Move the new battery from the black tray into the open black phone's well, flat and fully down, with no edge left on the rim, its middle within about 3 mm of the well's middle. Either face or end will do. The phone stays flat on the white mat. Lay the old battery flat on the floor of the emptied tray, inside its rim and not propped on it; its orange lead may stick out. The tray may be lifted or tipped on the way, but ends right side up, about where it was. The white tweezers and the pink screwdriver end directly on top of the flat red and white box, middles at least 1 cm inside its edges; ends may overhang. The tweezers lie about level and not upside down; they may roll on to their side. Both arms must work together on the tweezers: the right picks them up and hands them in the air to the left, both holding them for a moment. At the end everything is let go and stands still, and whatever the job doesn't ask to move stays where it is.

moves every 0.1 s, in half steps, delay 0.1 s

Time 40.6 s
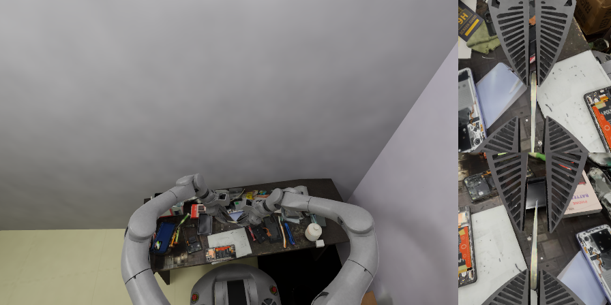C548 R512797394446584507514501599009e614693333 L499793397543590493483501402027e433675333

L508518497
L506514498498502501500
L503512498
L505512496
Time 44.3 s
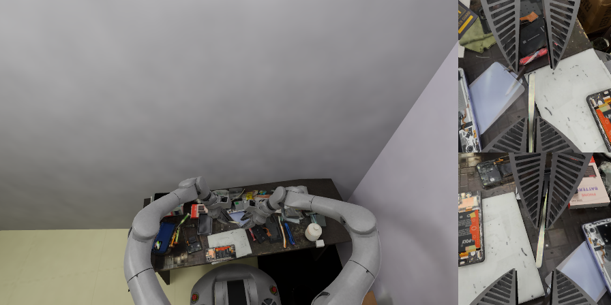C548 R520796392449586502504500600039e615691332 L500798396543590493482501402007e434678333

R544512498503480488515 L451502535503480498500
R543514497501478489509 L442502540505478496500
R542512498501476489516 L441504538504476495500
R546516497503474488515 L441502541502474493500
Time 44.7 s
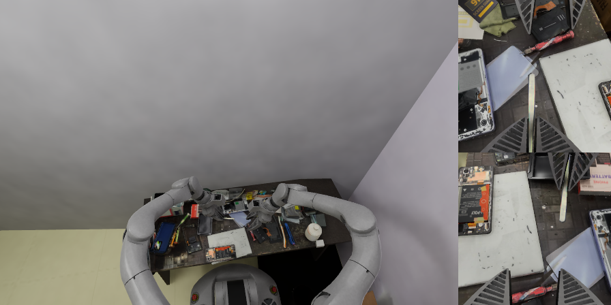C548 R529799391456590496489499599058e615690332 L491798403545589501494503400007e429679332

R542514498503476488509 L442504540504476495500
R542514495503476488516 L442504540504476495500
R546516494503474488515 L441502541504474495500
R542514495501478489509 L442502540504476495500
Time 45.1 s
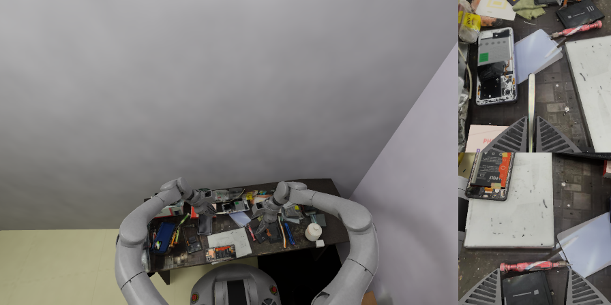C548 R538802390466594491471499596078e613689333 L479799410547588510511505401007e424681329

R543514497501478489516 L442502540504478495500e472520486
R545516496503476488515 L442504543504478495500e474524490
R542516495503478490509 L439514532502478496500
R523510497501486494500 L462510519502486499500
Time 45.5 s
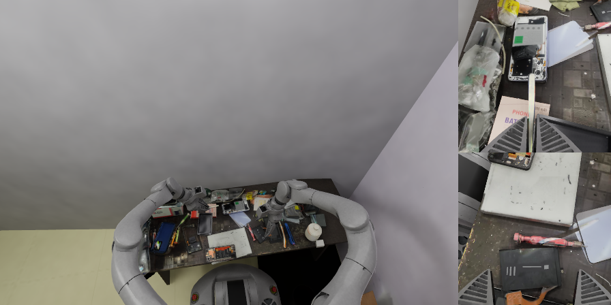C548 R547805389475596488456500590093e612689334 L468800418547586519525507403007e420684328

R509504498500494497500 L472506519502492499500
R503502498 L476506521
L479508519
L487506515500498497500
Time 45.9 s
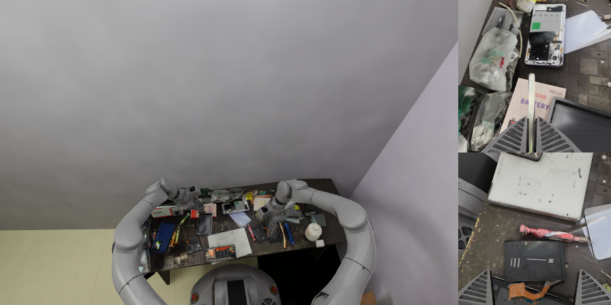C548 R548806389476596487454501589093e612689334 L462801422547586521529508404007e420686328

L490506513
L492504509
L496502508
L496502508
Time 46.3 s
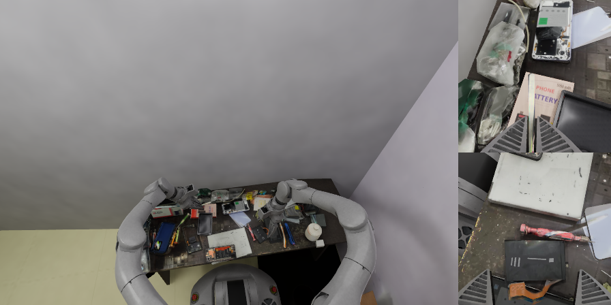C548 R548806389477596487454501589093e612689334 L460802424547586521530507405007e422689329

L496502508502498499500
L493502508
L493502508
L498500507
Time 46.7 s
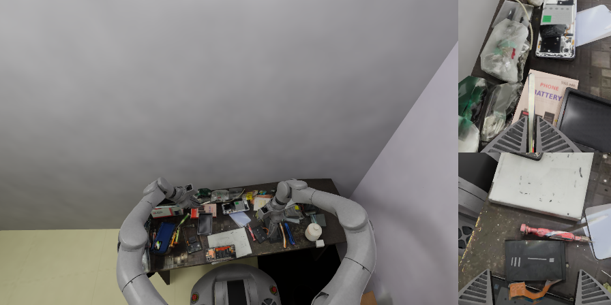C548 R548806389477596487454501589093e612689334 L458803425547586522531508405007e423690330

L504498502
L504498502
L504498502
L504498502
L504496502
L503496500
L504496502
L504496502
L504496502
L504496502
L501496502
L501496502
L502496503
L502510503
L504522505
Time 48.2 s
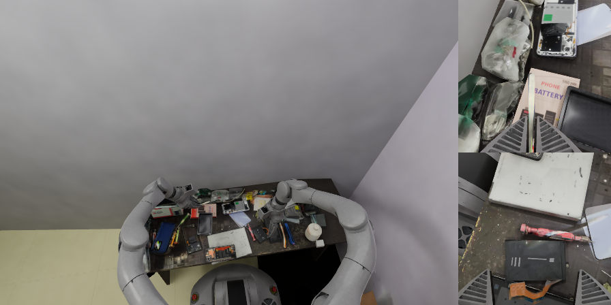C548 R548806389477596487454501589093e612689334 L458804425547586522531508405007e423691330

L505522504
L505518504
L504516505
L504514505
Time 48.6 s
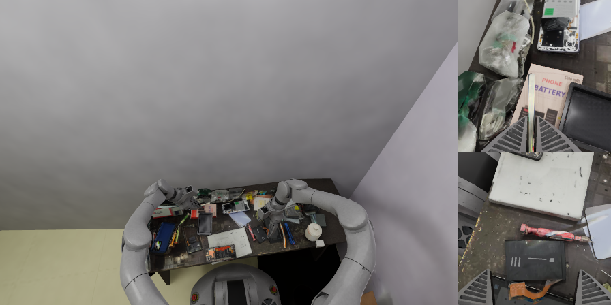C548 R548806389477596487454501589093e612689334 L458808425547586522531508405007e425694331

L505512504
L506510501
L506506501
L504506502
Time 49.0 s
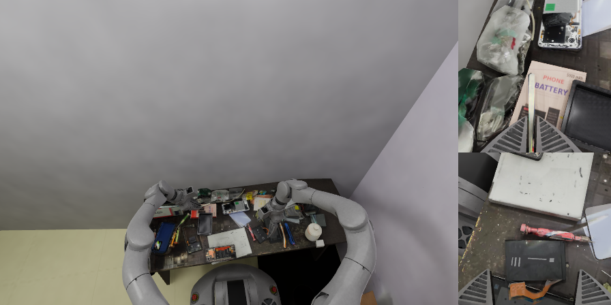C548 R548806389477596487454501589093e612689334 L458810425547586522531508405007e427696332

L504506502
L503508500
L504504502
hold
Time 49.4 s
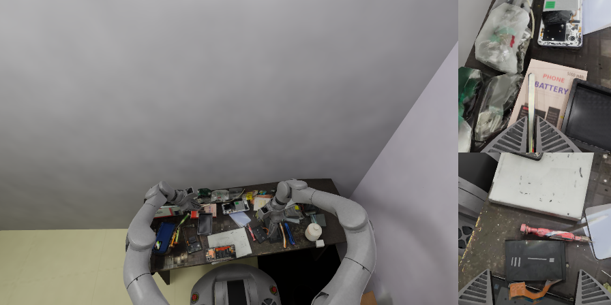C548 R548806389477596487454501589093e612689334 L459811426547586522531508405007e427697332

hold
hold
L503500500500500500515
L503500500500500500515
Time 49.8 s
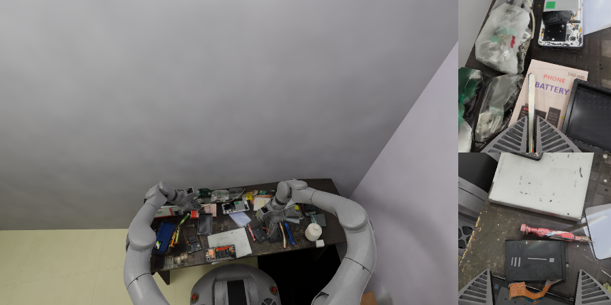C548 R548806389477596487454501589093e612689334 L459812426547586522530508405010e427697332

L500500500500498500510
hold
L497498502
L498496504
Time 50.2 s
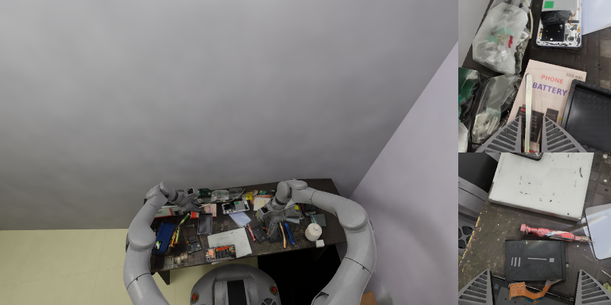C548 R548806389477596487454501589093e612689334 L459812425547586522531508405020e427697332

L498496504
L497496502
R486526495 L494492502
R473552491 L492486499
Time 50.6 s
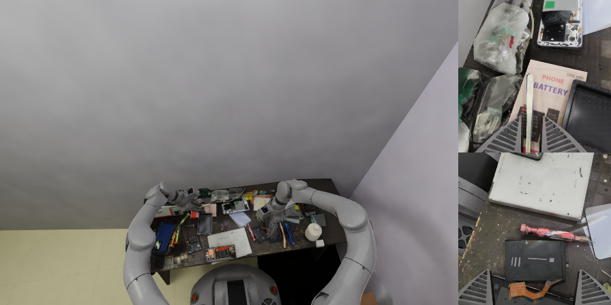C548 R547807389476596488454500589093e611690335 L459812426547586522531508405020e426696332

R477558487 L490482497
R485548491 L489480499
R495530496 L489468499500500500506
R499516498 L490460497500500500506
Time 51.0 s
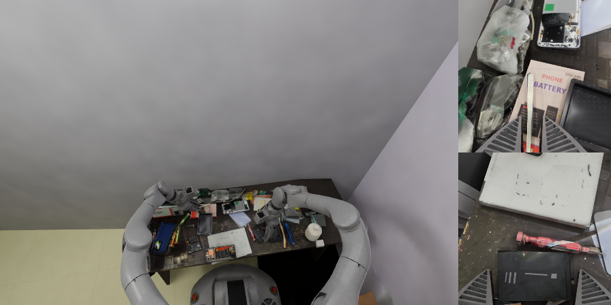C548 R544816387477596487454501589093e609693336 L457808425547586522531508405022e424693331

R500508503 L489458499
R500506503 L492474499
R500506503 L492478499500500500505
R498504501 L493480498500500500505
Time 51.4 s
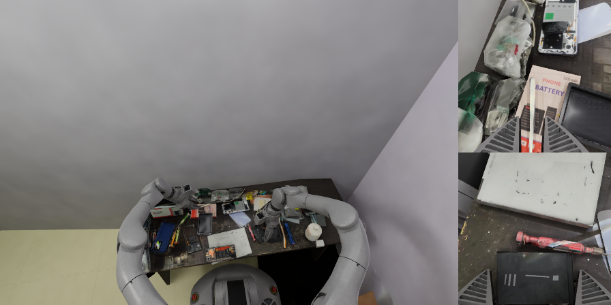C548 R544817387477596487454501589093e609694336 L456802424547585522531508405026e422689329

R498504501 L493480498
R498504501 L493484498
R498504501 L494484499
R500504503 L494486499
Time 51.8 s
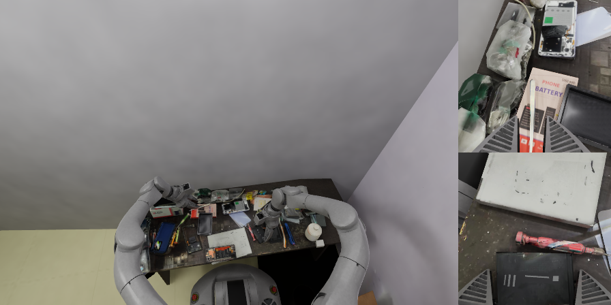C548 R544817387477596487454501589093e608694337 L456799424547585522531508405028e420687328

R500504503 L493488498
R500504503 L493488498
L495490496
L496494498
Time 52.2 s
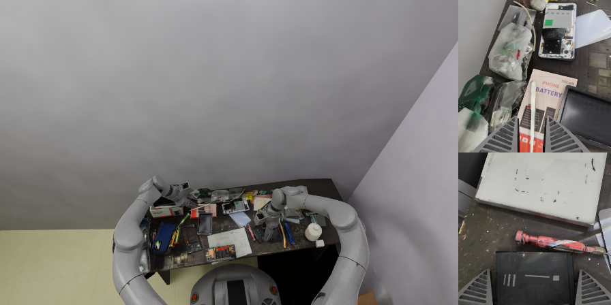C548 R544818387477596487454501589093e608695337 L455797424547585522531508405028e420686328

L496498498
L496500498
L496500498
L496500501
L496500501
hold
